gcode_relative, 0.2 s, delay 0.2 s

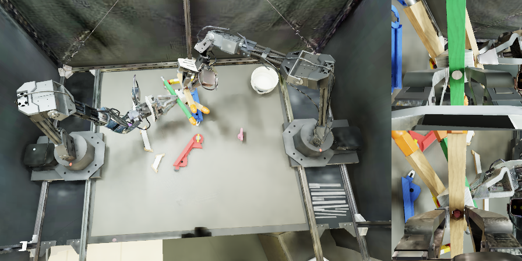R 194 17 187, -39 45 -80, -5 86 50, 20. L 167 64 152, 49 -87 -5, 3 -5 100, 20. Camera -283 1 1022, 34 -1 -94, -5 -100 -1

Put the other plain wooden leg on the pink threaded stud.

T1 G91 G1 X-1.7 Y1.6 Z-3.0 A0.0 B0.0 C0.0 S0.0
T2 G91 G1 X0.0 Y0.0 Z0.0 A0.0 B0.0 C0.0 S0.0
